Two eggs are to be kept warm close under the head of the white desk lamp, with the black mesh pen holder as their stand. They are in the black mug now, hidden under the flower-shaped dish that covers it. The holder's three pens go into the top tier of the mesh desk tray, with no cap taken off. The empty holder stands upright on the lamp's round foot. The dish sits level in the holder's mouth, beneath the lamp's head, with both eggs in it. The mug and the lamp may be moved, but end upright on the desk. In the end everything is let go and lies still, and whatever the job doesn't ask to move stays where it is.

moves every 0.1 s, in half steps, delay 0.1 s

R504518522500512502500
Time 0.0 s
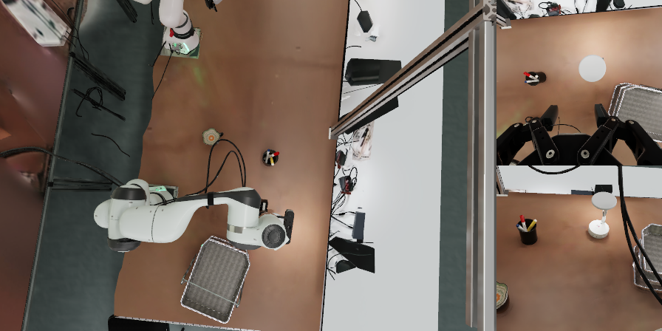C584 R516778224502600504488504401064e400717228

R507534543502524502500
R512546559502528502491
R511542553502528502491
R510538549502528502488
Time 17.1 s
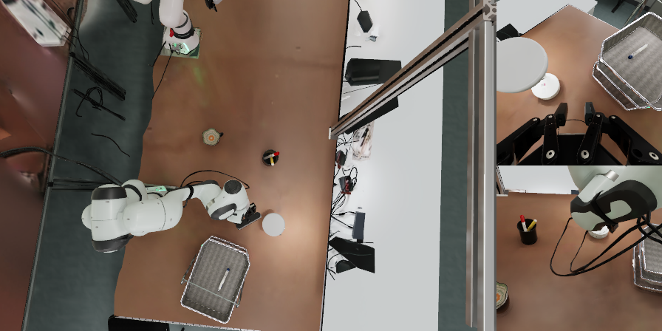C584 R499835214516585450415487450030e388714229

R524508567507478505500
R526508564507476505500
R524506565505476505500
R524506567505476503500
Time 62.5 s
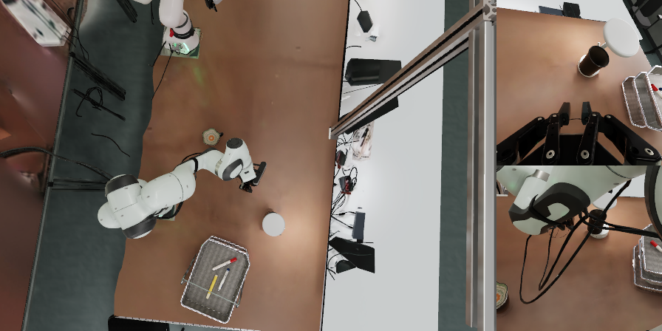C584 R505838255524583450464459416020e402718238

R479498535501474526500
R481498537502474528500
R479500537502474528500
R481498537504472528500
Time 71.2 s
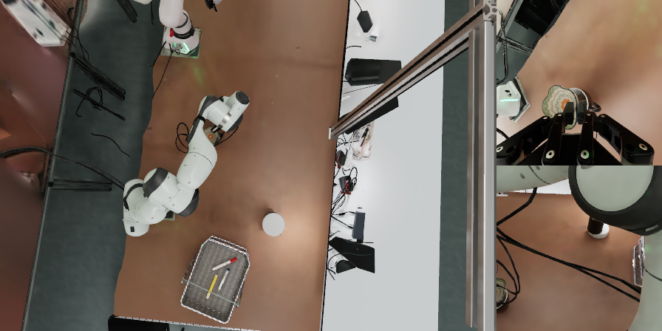C584 R455846334453588489563541566005e431738249

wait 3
R521498483500510500494
R542498465500520500494
R555500452500524502494
R546502456500524502494
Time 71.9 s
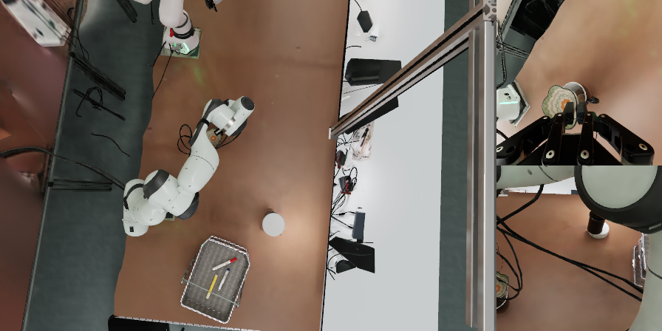C584 R461845330452588494569542559005e431737246

R541502463500522500494
R545498460500522498494
R546498456500524500494
R544500458500524500494
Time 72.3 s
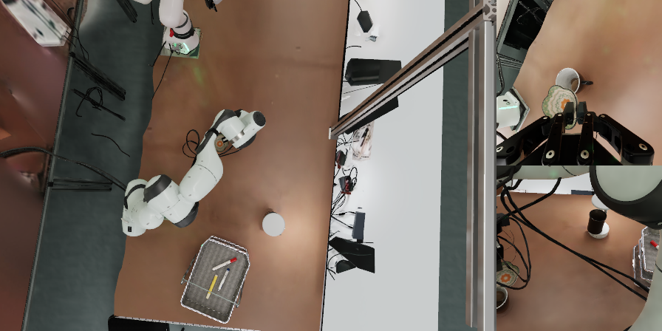C584 R471845321452588502578542547005e431736240

R544502458500524500494
R545500460500524500494
R545506460500524500494
R547510460498524500494
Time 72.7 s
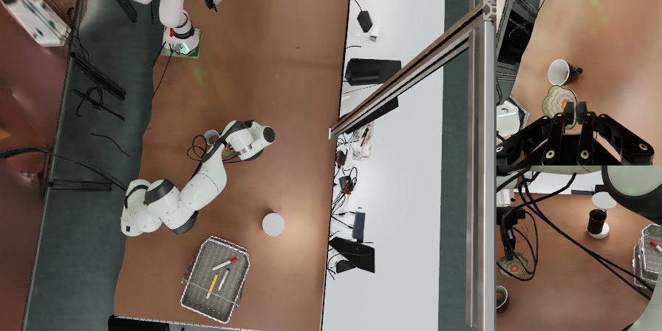C584 R481846312453587511585542532005e431736235

R543520462498524502494
R544524466500526502494
R542534467502526500494
R538538468500524500494
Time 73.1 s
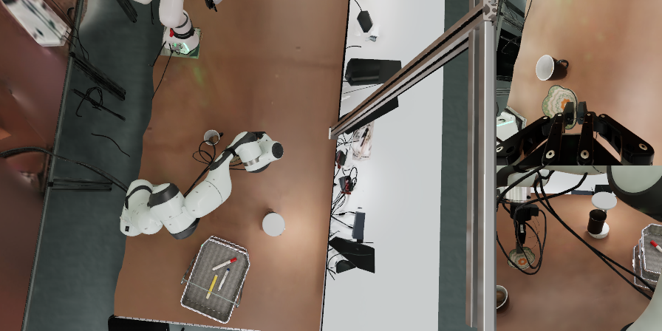C584 R491850304455587520589543515005e433738231

R531542473498524500494
R534546475500524500494
R534548475500526500494
R529548474500526502494
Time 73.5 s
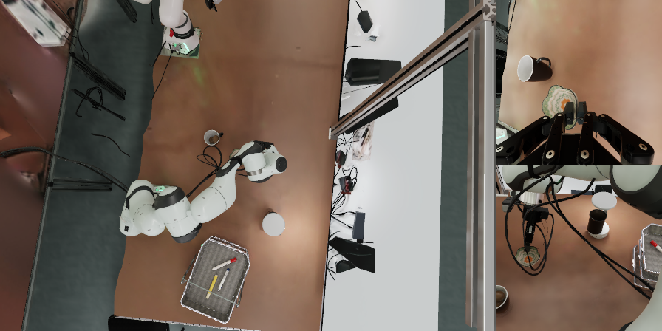C584 R499859298459587528590543498005e436741228

R516530489500514500494
R507528494
R505528497
R507530493
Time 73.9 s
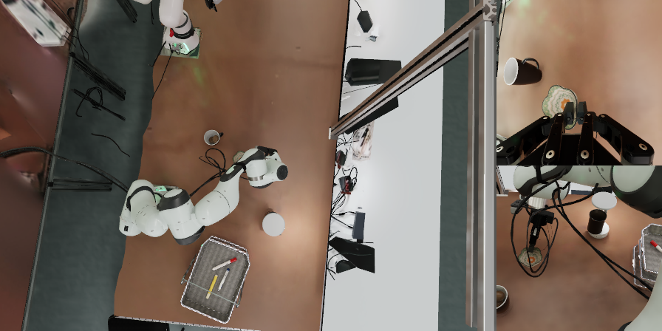C584 R502866295462587531590543490005e439744226

R505528495
R504518499
R500520502
R502520500
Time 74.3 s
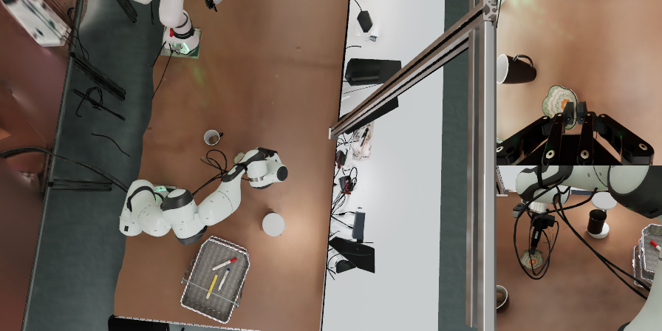C584 R502871294462587531590543490005e440747226

R502518498
R502508498
R502510500
R502512500
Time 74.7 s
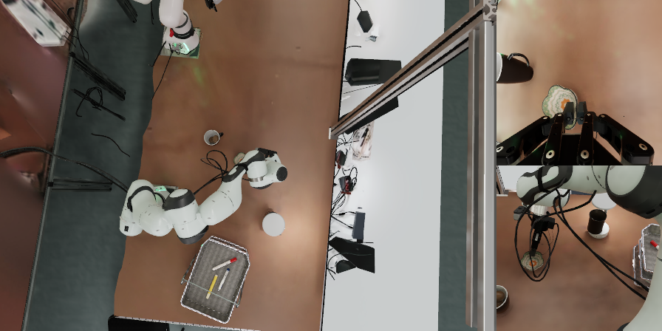C584 R502874294462587531590543490005e442748226

R502514500
R502510500
R502504500500500500519
R500502500500500500519
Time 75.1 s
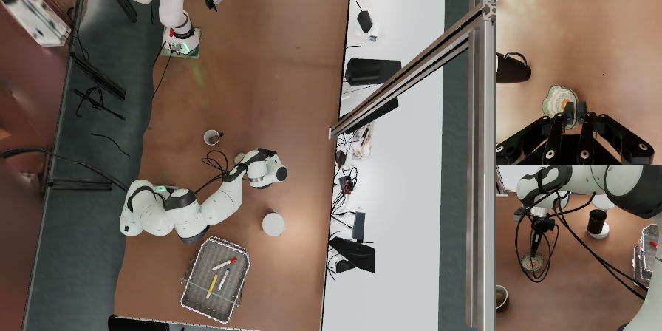C584 R503876294462587531590543490005e442749226

R500502500500500500519
R500502500500500500513
R500502500500500500506
hold
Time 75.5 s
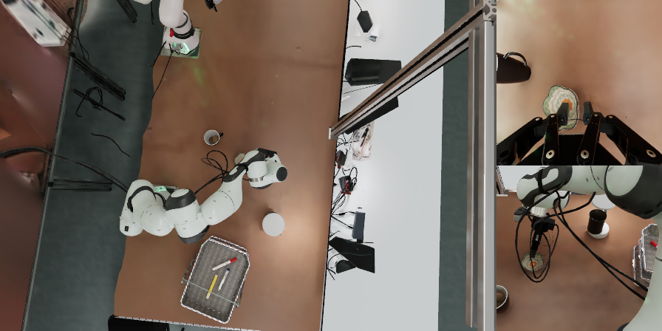C584 R503876294462587531590543490025e442749226

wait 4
R509454492
R518410486
R502390489502496500500
R480412500504492499500
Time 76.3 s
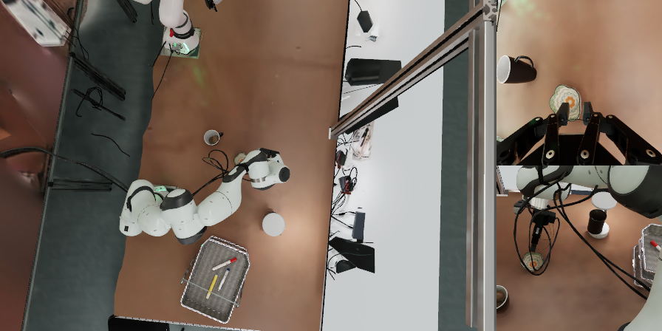C584 R505864293462587531590542490024e439745226

R454462514511482496500
R442480518517474492500
R434486518519472492500
R433486520518472490500
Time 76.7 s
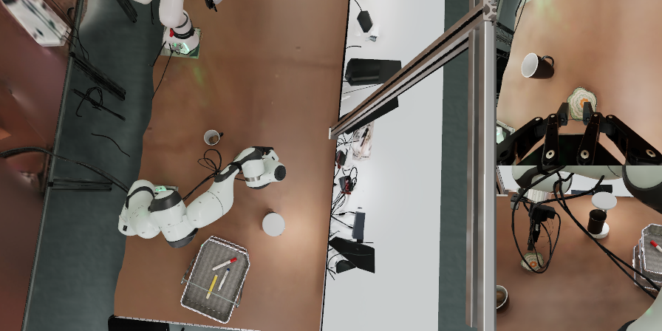C584 R496855296461586533592539508024e432737225

R435484522518472490500
R435486522518472490500
R435486522519474492500
R435486520516474490500
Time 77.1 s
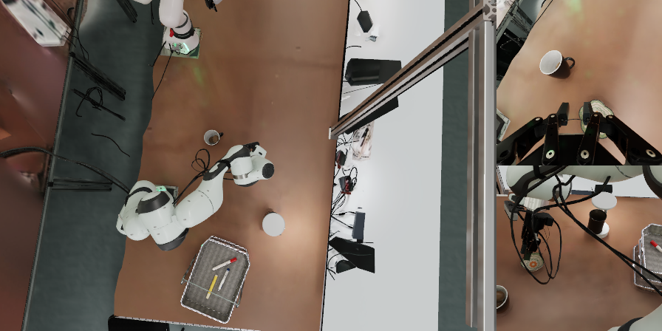C584 R483852301459584536590530533024e424730224

R433486520516472490500
R433486522516472490500
R435486522519472492500
R436488517518472490500
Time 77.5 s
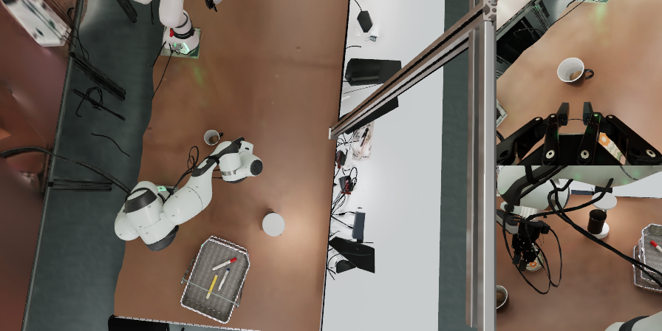C584 R470849306456582538581518555024e416724226

R440488517516476490500
R448490515513480493500
R460492512509484496500
R478496504505492497500
